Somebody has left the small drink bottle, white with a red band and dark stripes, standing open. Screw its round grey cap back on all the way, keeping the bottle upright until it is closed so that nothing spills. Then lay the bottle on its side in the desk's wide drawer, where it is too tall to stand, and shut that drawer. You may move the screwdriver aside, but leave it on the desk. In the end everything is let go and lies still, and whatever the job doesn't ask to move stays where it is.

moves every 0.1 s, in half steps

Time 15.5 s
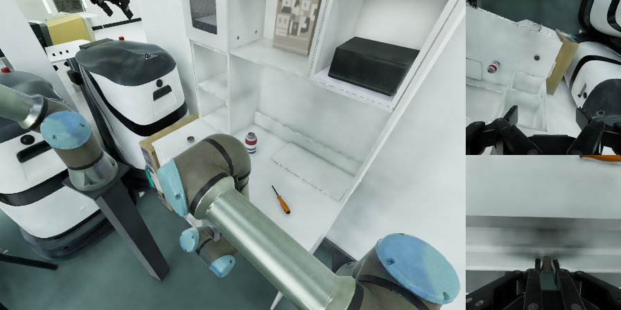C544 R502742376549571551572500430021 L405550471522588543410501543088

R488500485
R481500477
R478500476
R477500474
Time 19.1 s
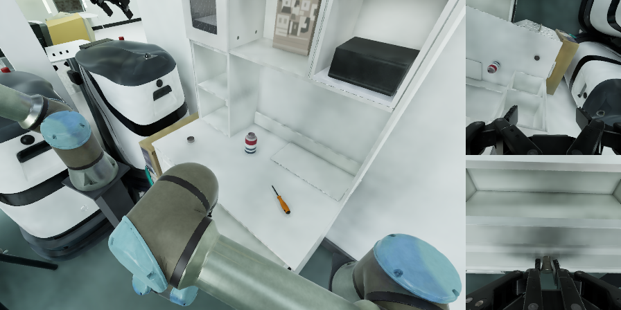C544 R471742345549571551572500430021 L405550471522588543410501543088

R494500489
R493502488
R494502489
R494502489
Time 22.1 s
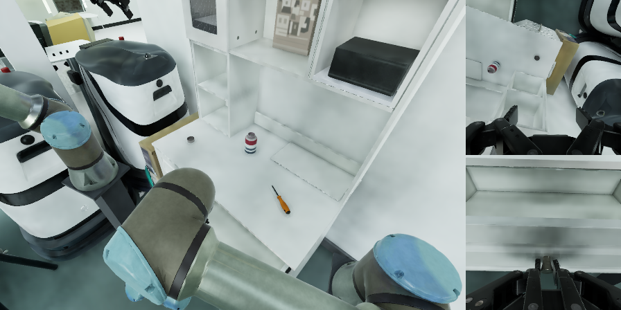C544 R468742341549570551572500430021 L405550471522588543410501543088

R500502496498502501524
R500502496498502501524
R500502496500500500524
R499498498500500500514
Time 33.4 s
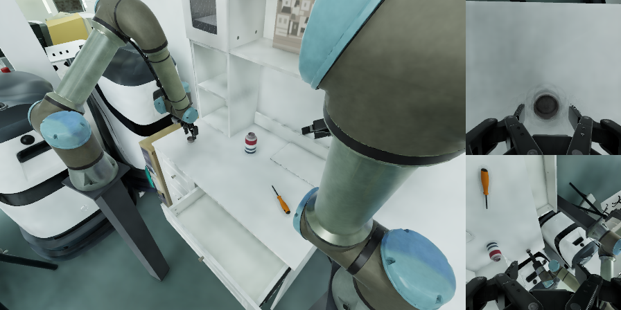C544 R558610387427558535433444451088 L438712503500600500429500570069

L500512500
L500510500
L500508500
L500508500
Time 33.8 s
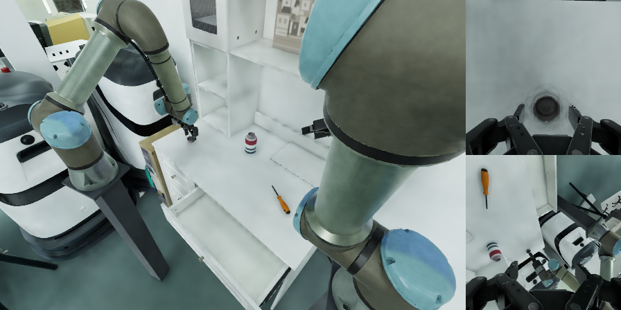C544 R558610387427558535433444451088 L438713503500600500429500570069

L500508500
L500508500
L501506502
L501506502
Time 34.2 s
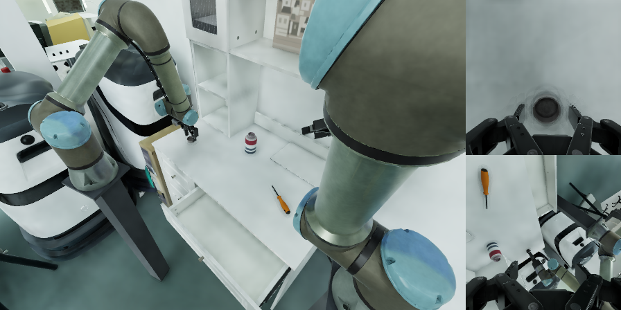C544 R558610387427558535433444451088 L438714503500600500429500570069

L500506500
L500506500
L500506500
L500506500
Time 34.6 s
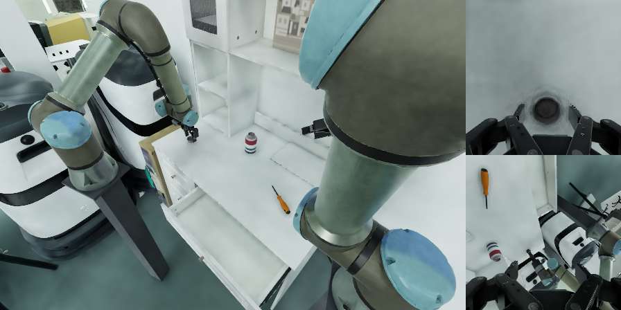C544 R558610387427558535433444451088 L438715503500600500429500570069

L500506500
L500506500
L500506500
L500504500
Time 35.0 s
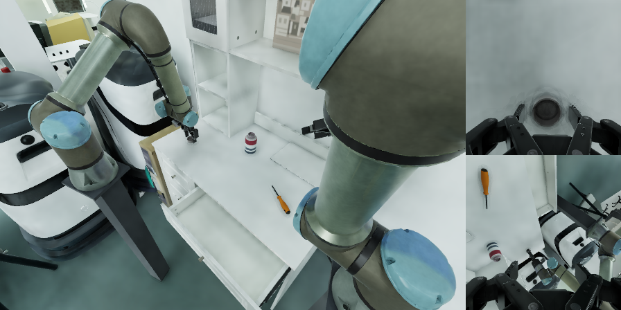C544 R558610387427558535433444451088 L438716503500600500429500570069

hold
hold
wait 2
L500502500500500500460
L500502500500500500460
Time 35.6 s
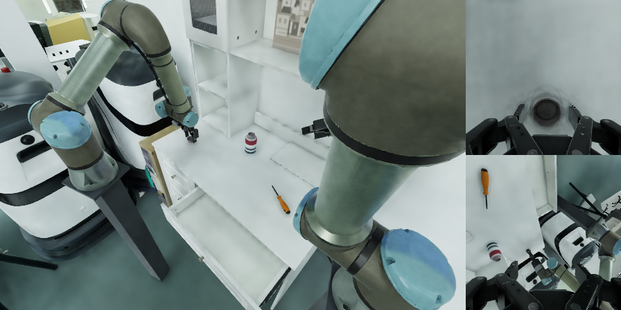C544 R558610387427558535433444451088 L438717503500600500429500570062

L500500500500500500460
L501500502500500500460
L500500500500500500460
L500500500500500500460
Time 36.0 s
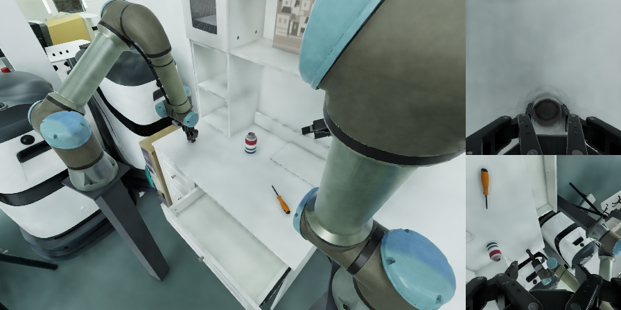C544 R558610387427558535433444451088 L438717504500600500429500570044

L499500498500500500460
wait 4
L500488500
L500476500
L501464502
L501464502
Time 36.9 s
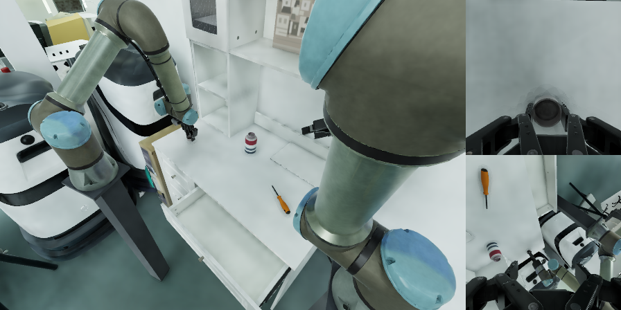C544 R558610387427558535433444451088 L438713503500600500429500570044

L501464502
L501468502
L501478504
L501490502
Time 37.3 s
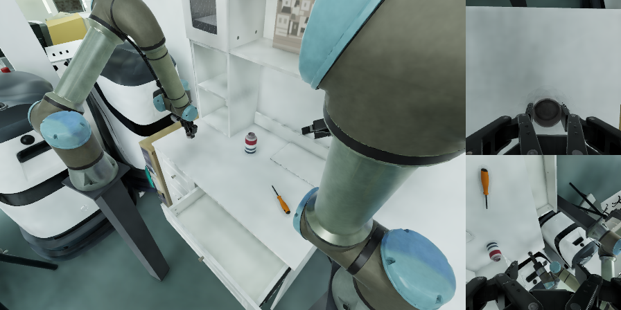C544 R558610387427558535433444451088 L438708503500600500429500570044

hold
hold
L501496504
L501496502
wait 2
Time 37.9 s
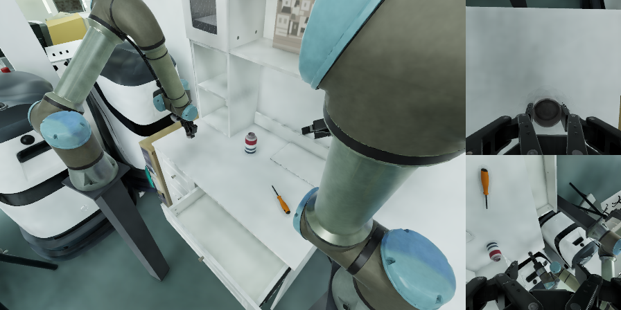C544 R558610387427558535433444451088 L438708503500600500429500570044

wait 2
L500500500501500502490
L498500494500502506490
L494502485502506512490
L491500476503510518490
L489498470506516526490
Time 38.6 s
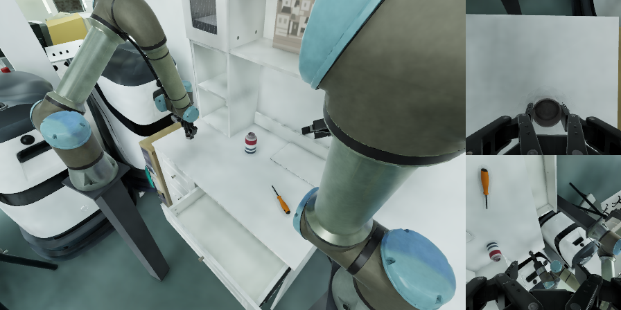C544 R558610387427558535433444451088 L437708501494600501431495572044

L485494467508520531490
L482490464511524534490
L478482464512528538490
L478470465514532544490
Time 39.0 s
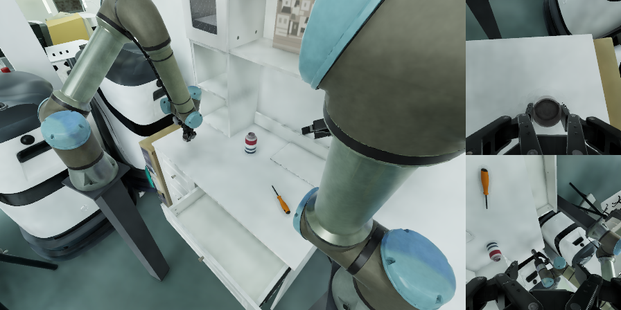C544 R558610387427558535433444451088 L433705494471595511448474582044

L480460469518538547490
L484446474523542549490
L490434480526546550490
L501420487530552551490
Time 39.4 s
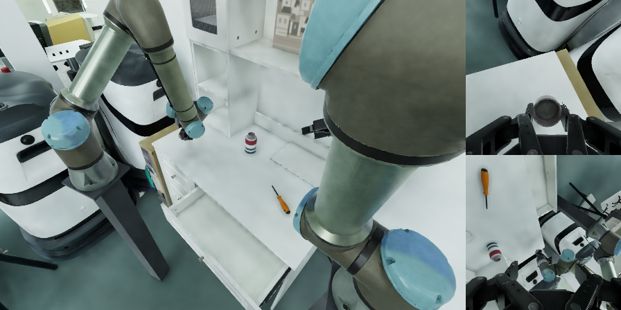C544 R558610387427558535433444451088 L430695490449578536484451585044

L516408492532556550490
L534396494536562549490
L555386494537566548490
L575380489541570546490
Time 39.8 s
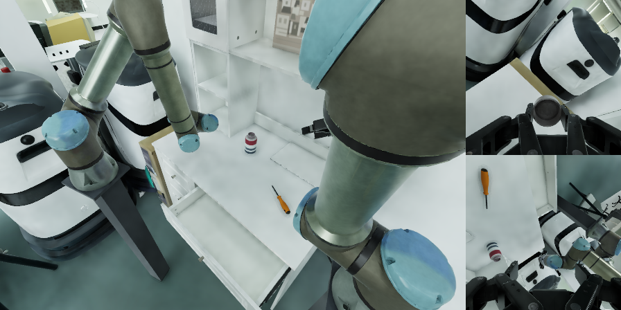C544 R558610387427558535433444451088 L437676488450549571534435568044

L597376478542574544490
L617374464544576541490
L635378444545580539490
L648384422543582535490
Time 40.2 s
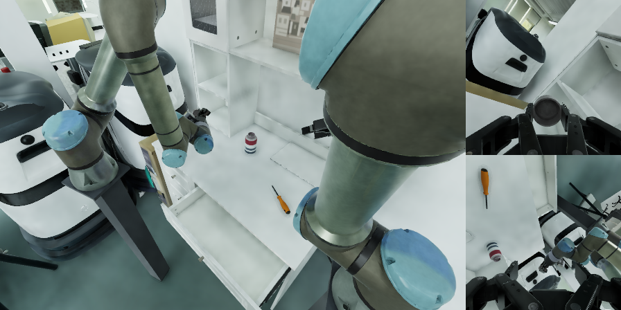C544 R558610387427558535433444451088 L459653481485516598574437522044

L654394399543584533490
L654404375542584531490
L649418351540584527490
L637430332539584524490
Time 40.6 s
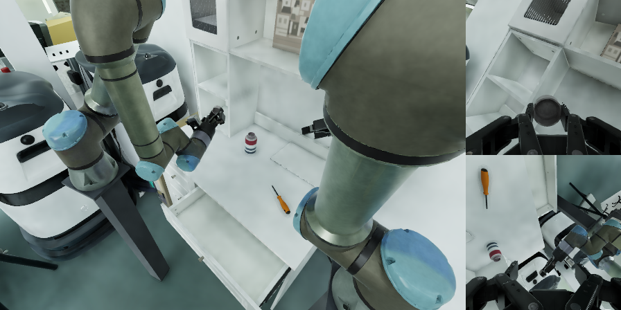C544 R558610387427558535433444451088 L487635457538491592581454463044

L619444318536582521490
L599460306533580520490
L578472301531578518490
L558484303528574517490
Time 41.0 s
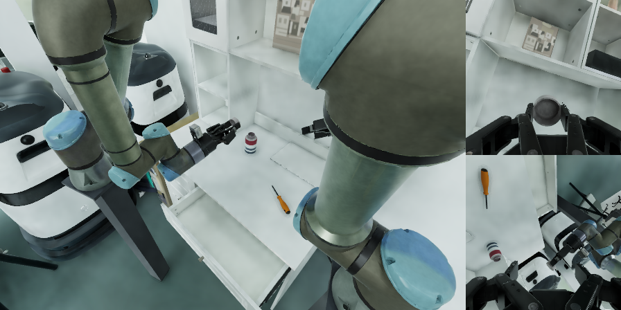C544 R558610387427558535433444451088 L505628422579482559554476420044

L536492313525568514490
L519500324522562513490
L502506341519556512490
L492510360517550511490
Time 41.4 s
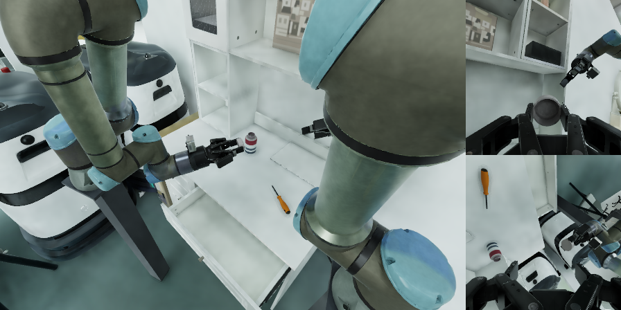C544 R558610387427558535433444451088 L508628390596484521520491402044

L486510383512542508490
L486510407509534507490
L487508432508524505490
L491506460506514504490
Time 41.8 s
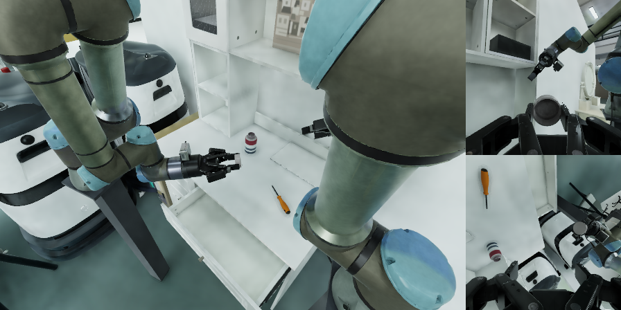C544 R558610387427558535433444451088 L506629374599487501500498400044

L494502485503506501490
L499502496
hold
hold
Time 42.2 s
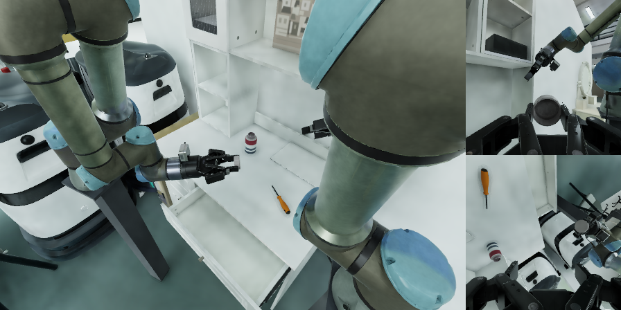C544 R558610387427558535433444451088 L505629373599488499499498400044

hold
hold
L513506495
L551516487502504499490
L596532487501506497490
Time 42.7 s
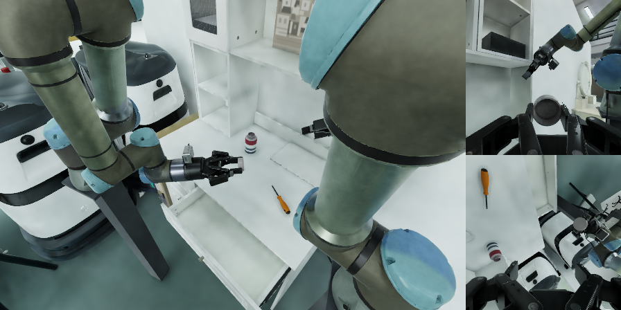C544 R558610387427558535433444451088 L511631371599487497497499400044

L625544497503508497490
L619546510502508499490
L585534515502506499490
L540516510
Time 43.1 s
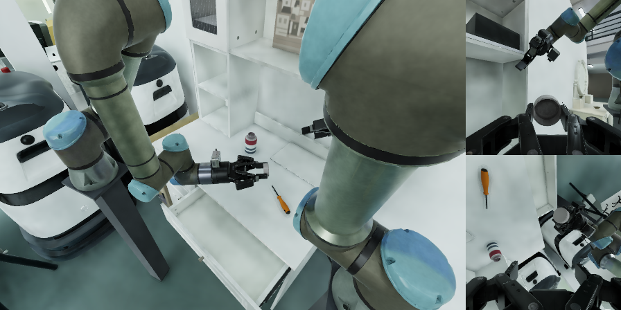C544 R558610387427558535433444451088 L530638373599486493493500400044

L510506503
hold
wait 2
R499508498498500505500
R493530492487498516500
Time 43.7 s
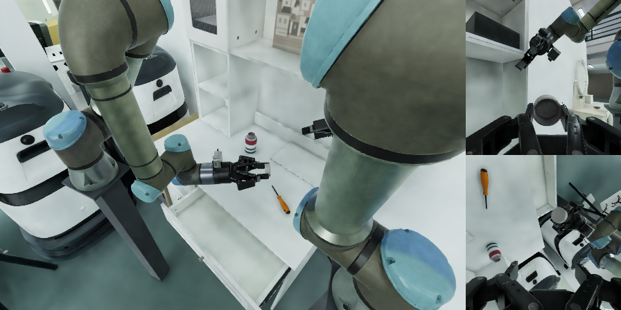C544 R557611387426558534434443452088 L530638373599486493493500400044

R485560482471498530500
R473582469454498543500
R463590459447498552500
R456586452443496558500
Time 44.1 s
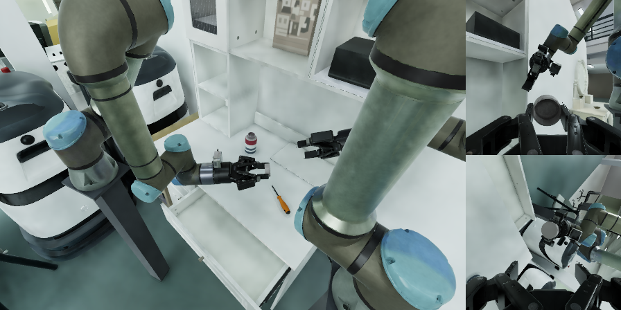C544 R552626381411542519454416471088 L530638373599486493493500400044

R453574449447496557500
R456560452451496551500
R463542459460498541500
R475524473474498527500
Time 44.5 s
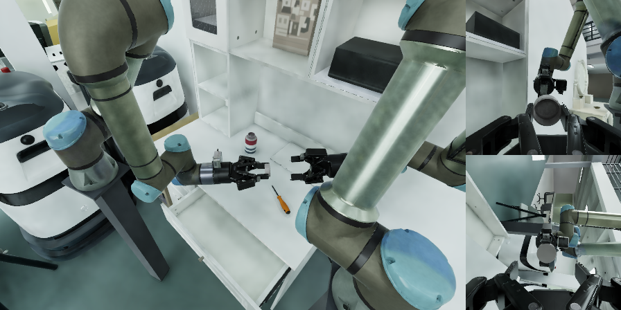C544 R545636373402517508483401498088 L530638373599486493493500400044

R489508487490500512500
hold
hold
hold
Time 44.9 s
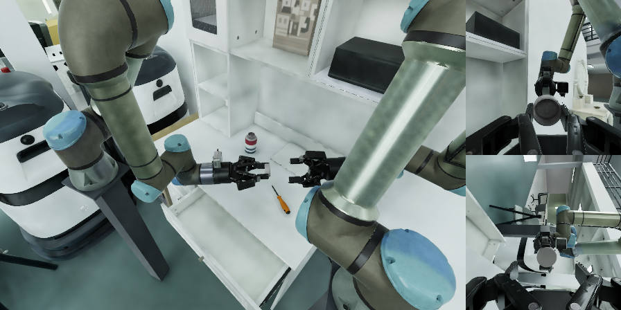C544 R544636372401514508486401501088 L530638373599486493493500400044

hold
R488500502498500501483
R476500505498500501483
R472502506500500500484
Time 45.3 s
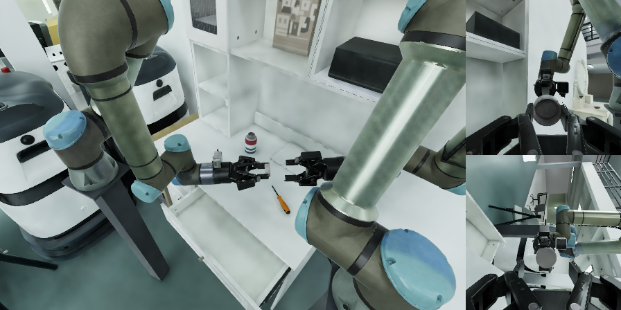C544 R542636372401513508487401501072 L530638373599486493493500400044

R476502505
R478502504
R477502502
R479502502
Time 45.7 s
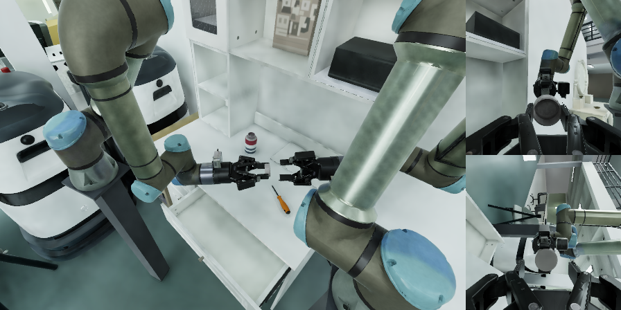C544 R537637373401513508487401501071 L530638373599486493493500400044

R482502503
R484500502
R486500503
R485500501
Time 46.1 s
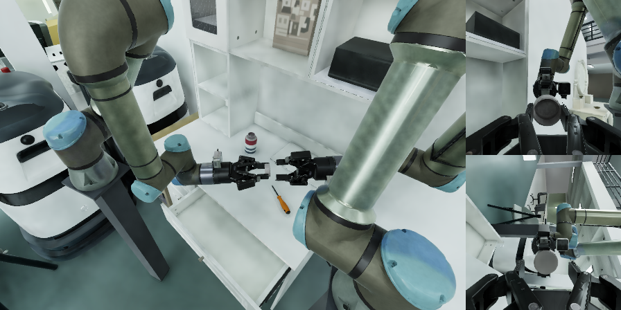C544 R535637373401514508487401501071 L530638373599486493493500400044

R488502502
R488502502
R490502502
R494500500
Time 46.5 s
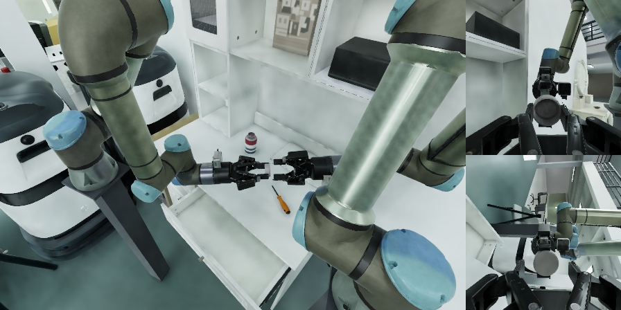C544 R533637374401514508486401501071 L530638373599486493493500400044

R494502500
R494502500
R492502501
R494500500
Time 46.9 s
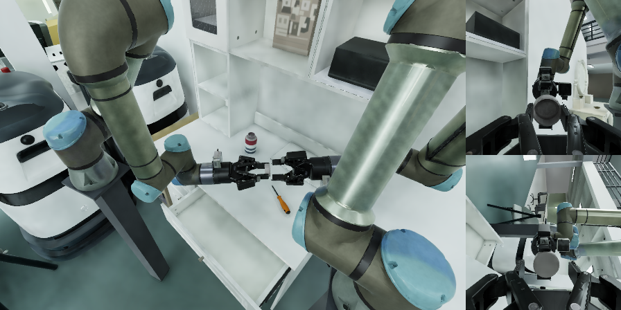C544 R532637374401514508486401501071 L530638373599486493493500400044

R494500500
R494500500
R494502500
R494502500
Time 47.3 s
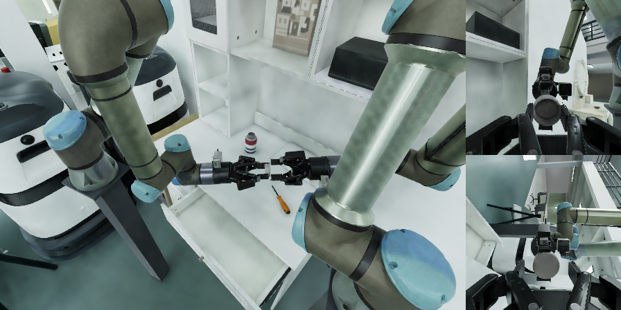C544 R531637374401514508486401501071 L530638373599486493493500400044

R494502500
R494500500
R494500500
R494500500
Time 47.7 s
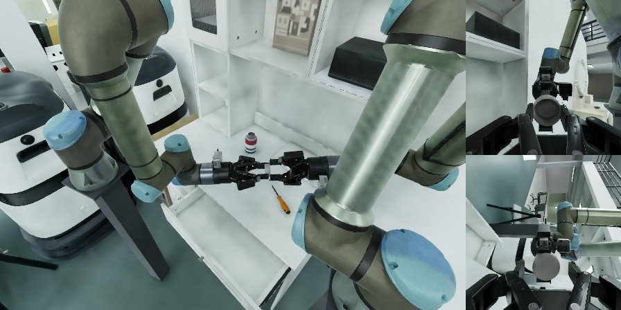C544 R530638374401514508486401501071 L530638373599486493493500400044

R494502500
R496502501
hold
hold
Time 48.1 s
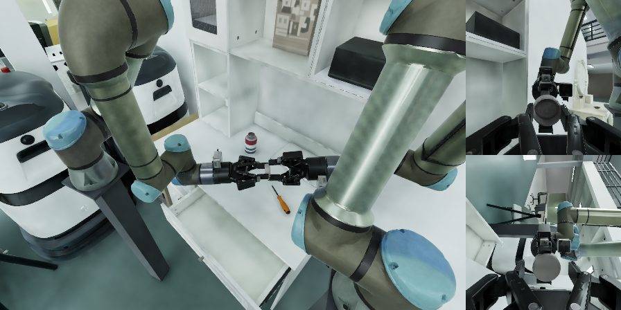C544 R529638374401514508486401501071 L530638373599486493493500400044

hold
hold
R500500500500500500460
R500500500500500500460
R500500500500500500460
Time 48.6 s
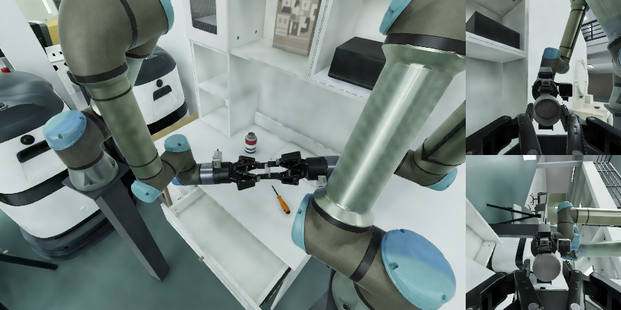C544 R529638374401514508486401501049 L530638373599486493493500400044

R500500500500500500460
R500500500500500500460
R500500500500500500460
R500500500500500500460
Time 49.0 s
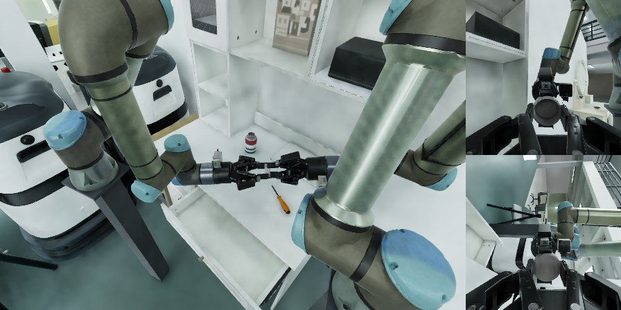C544 R529638374401514508486401501044 L530638373599486493493500400044

hold
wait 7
L500500500500500500531
L500500500500500500531
L500500500500500500531
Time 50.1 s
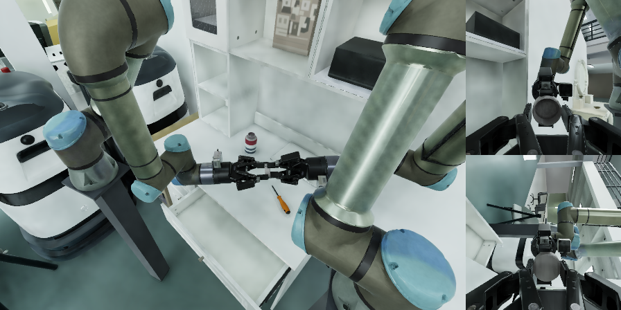C544 R529638374401514508486401501044 L530639373599486493493500400055

L500500500500500500526
L500500500500500500513
hold
hold
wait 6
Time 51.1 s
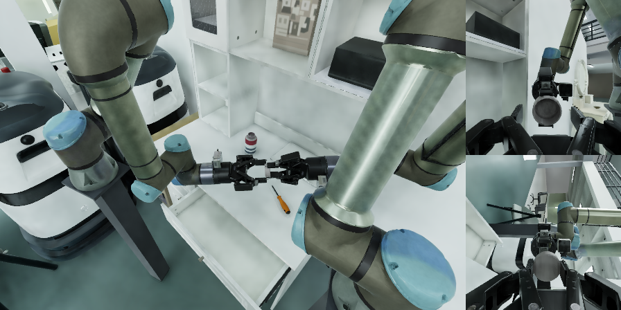C544 R529638374401514508486401501044 L530639373599486493493500400075

R506498500 L492500501500500500512
R510498498 L484502502500500500512
R515498499 L477502502500500500512
R515498499 L480502503
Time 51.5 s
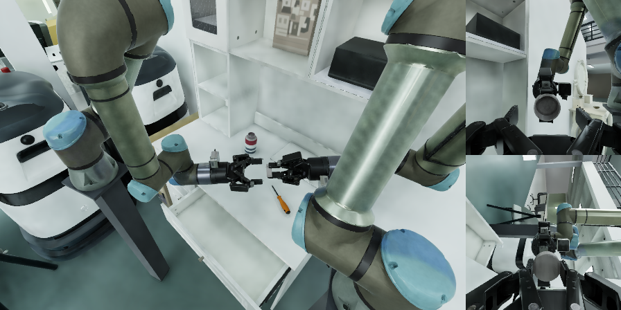C544 R530638374401513508487401501044 L528639373599486493493500400087

R513498501 L482502503
R513498499 L484504502
R511498500 L485504501
R511498500 L487502501
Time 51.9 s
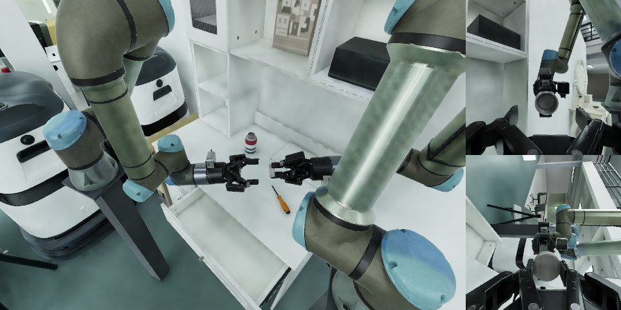C544 R532637374401513508487401501044 L525639373599486493493500400087

R509498501 L488502502
R509498501 L490502502
R506498500 L493500503
R504490500 L492490501
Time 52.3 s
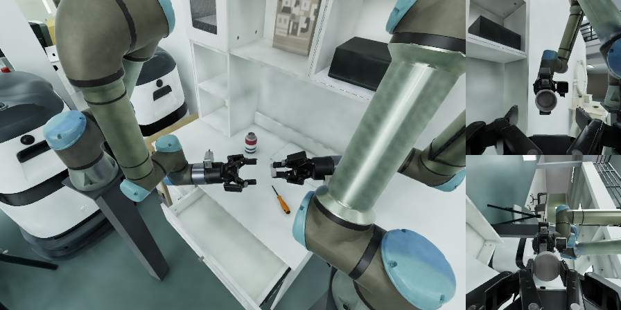C544 R534637373401513508487401501044 L523639373599486493493500400087

R502480499 L487478501
R501476502 L487472501
R501486502 L492482501
R501496502 L498494501
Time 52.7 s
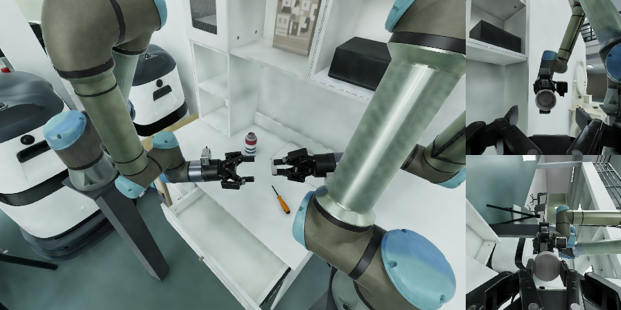C544 R534634374401514508486401501044 L521636373599486493493500400087

hold
hold
L506506515501496502500
L516530554500488506500
L529564611501476513500
